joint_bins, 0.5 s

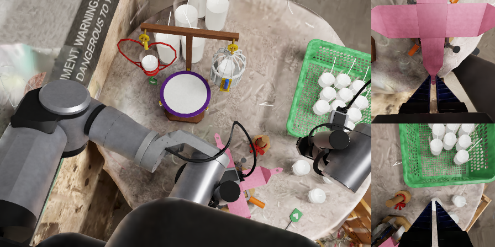R joints -79 -69 99 -102 -60 46 -14, 415 -281 105, 34 -4 -94, -12 -99 0, 11. L joints -70 28 -79 -114 62 89 46, 207 14 116, 0 0 -100, -86 -52 0, 14. Camera 138 7 914, 30 9 -95, 27 -96 0

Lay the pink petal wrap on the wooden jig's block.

128 128 128 128 128 128 128 26 128 127 121 132 126 121 128 0
